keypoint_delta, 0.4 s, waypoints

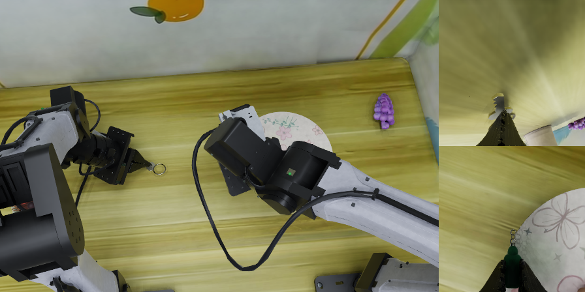R 40 708 254, -18 86 48, 93 -2 37, 12. L -152 817 283, 59 80 8, 32 -33 89, 0. Camera 834, 0 93 36, 100 0 0

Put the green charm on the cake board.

R552488518488494499465495496 L500505496492507494492506494
